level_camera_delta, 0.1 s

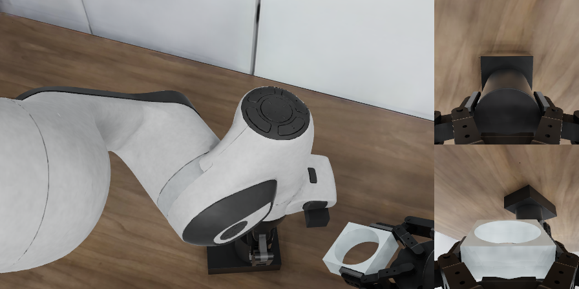R 199 684 242, -60 64 48, -62 0 -78, 69. L 57 750 294, 0 100 0, 6 0 -100, 53. Camera 833, 0 86 52, 100 0 0

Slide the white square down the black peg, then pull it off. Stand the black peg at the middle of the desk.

R500499499500500500460 L500503500500500500460
